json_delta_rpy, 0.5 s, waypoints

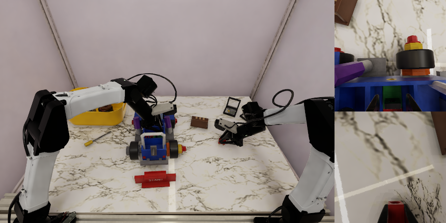R 354 -269 30, 20 61 -77, 95 -30 1, 16. L 340 27 130, 2 -53 -85, -100 -5 0, 32. Camera -161 -1 647, 76 0 -65, 0 -100 1

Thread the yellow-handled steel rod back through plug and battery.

{"right": {"position": {"x": -0.1, "y": 50.0, "z": 70.0}, "rotation": {"roll": 0.3, "pitch": 0.6, "yaw": 0.2}, "grip": 0.00}, "left": {"position": {"x": -10.2, "y": 80.0, "z": 70.0}, "rotation": {"roll": -4.0, "pitch": 0.4, "yaw": 4.5}, "grip": 0.36}}
